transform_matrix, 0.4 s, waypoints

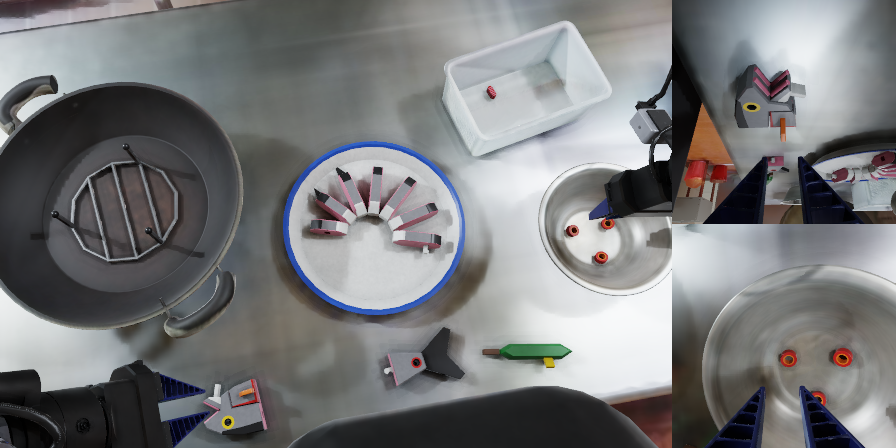R 345 -404 84, 17 25 -95, -6 -96 -26, 27. L 187 181 93, 6 -54 -84, 99 11 1, 25. Camera 155 11 838, 30 -5 -95, -17 -99 0
right matrix: 0.984 -0.061 0.169 0.345 -0.102 -0.964 0.246 -0.404 0.148 -0.259 -0.954 0.084; gripper: 0.027
left matrix: -0.086 0.994 0.062 0.187 0.834 0.106 -0.542 0.181 -0.545 0.005 -0.838 0.093; gripper: 0.025

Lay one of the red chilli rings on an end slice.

right matrix: 0.990 -0.104 0.090 0.343 -0.123 -0.964 0.234 -0.394 0.062 -0.243 -0.968 0.018; gripper: 0.028
left matrix: -0.087 0.994 0.064 0.187 0.834 0.108 -0.541 0.181 -0.545 0.006 -0.839 0.093; gripper: 0.026
